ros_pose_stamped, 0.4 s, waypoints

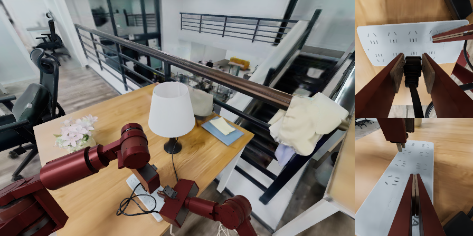R 568 65 47, 42 72 -55, 86 -50 0, 0. L 582 122 92, 0 0 -100, -71 -70 0, 23. Base. Camera 311 1 647, 78 0 -63, 1 -100 1
right_pose: {position: {x: 0.5677, y: 0.0646, z: 0.0472}, orientation: {x: -0.762, y: -0.439, z: -0.413, w: 0.237}}
right_gripper: {position: 0.0000}
left_pose: {position: {x: 0.5818, y: 0.1216, z: 0.0924}, orientation: {x: -0.922, y: 0.386, z: 0.001, w: 0.001}}
left_gripper: {position: 0.0226}
base: {forward: 0.0000, left: 0.0000, turn_left: 0.000}

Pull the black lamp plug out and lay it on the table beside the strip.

right_pose: {position: {x: 0.5616, y: 0.0596, z: 0.0483}, orientation: {x: -0.767, y: -0.445, z: -0.400, w: 0.232}}
left_pose: {position: {x: 0.5808, y: 0.1200, z: 0.1053}, orientation: {x: -0.922, y: 0.388, z: 0.001, w: 0.000}}
left_gripper: {position: 0.0000}
base: {forward: 0.0000, left: 0.0000, turn_left: 0.001}
